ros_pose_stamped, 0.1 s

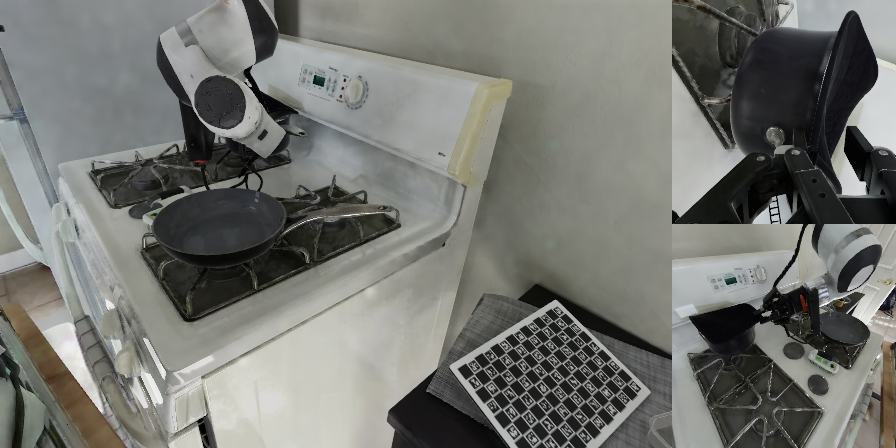R 607 234 139, 65 67 -36, 19 31 93, 34. Camera 72 -467 409, 66 54 -53, 65 -76 4
pose: {position: {x: 0.6072, y: 0.2335, z: 0.1389}, orientation: {x: 0.277, y: 0.776, z: 0.517, w: 0.232}}
gripper: {position: 0.0343}

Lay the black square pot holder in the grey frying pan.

pose: {position: {x: 0.6134, y: 0.2355, z: 0.1316}, orientation: {x: 0.285, y: 0.779, z: 0.511, w: 0.227}}
gripper: {position: 0.0001}
